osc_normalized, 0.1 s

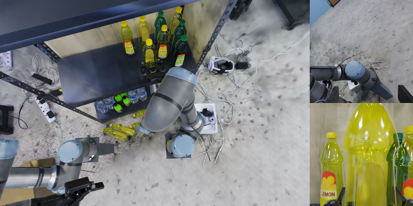R 496 -143 859, 98 18 9, 18 -98 0, 69. L -138 19 1138, 4 -77 -64, -83 33 -45, 87. Camera 3 -151 1677, 26 -1 -97, -4 -100 0

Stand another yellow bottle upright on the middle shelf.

[0.010, 0.001, -0.001, 0.000, 0.000, 0.000, 0.34, 0.000, 0.000, 0.000, 0.000, 0.000, 0.000, -0.99]
